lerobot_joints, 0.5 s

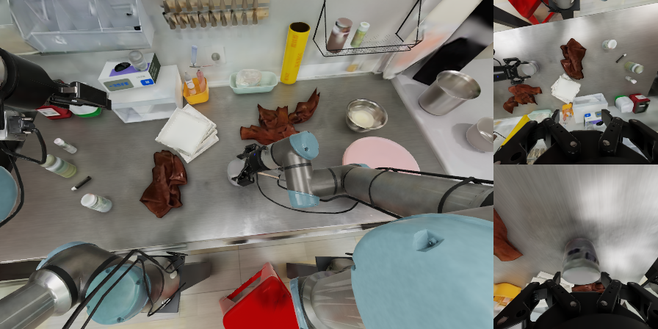R joints 99 -80 140 -166 -52 -65, 377 53 75, 12 64 -76, -98 18 -1, 87. L joints 72 -126 113 -104 -82 -15, 375 357 415, 47 -1 -88, 3 100 0, 88. Camera 77 10 746, 43 1 -90, 1 -100 0
{"right_j1.pos": 99.1, "right_j2.pos": -80.1, "right_j3.pos": 139.5, "right_j4.pos": -165.6, "right_j5.pos": -52.5, "right_j6.pos": -65.4, "right_grip.pos": 100, "left_j1.pos": 71.6, "left_j2.pos": -126.3, "left_j3.pos": 112.7, "left_j4.pos": -103.7, "left_j5.pos": -82.4, "left_j6.pos": -14.5, "left_grip.pos": 100}

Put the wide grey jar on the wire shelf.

{"right_j1.pos": 99.0, "right_j2.pos": -79.1, "right_j3.pos": 139.5, "right_j4.pos": -165.9, "right_j5.pos": -52.6, "right_j6.pos": -65.4, "right_grip.pos": 54, "left_j1.pos": 71.6, "left_j2.pos": -126.3, "left_j3.pos": 112.7, "left_j4.pos": -103.7, "left_j5.pos": -82.4, "left_j6.pos": -14.5, "left_grip.pos": 100}
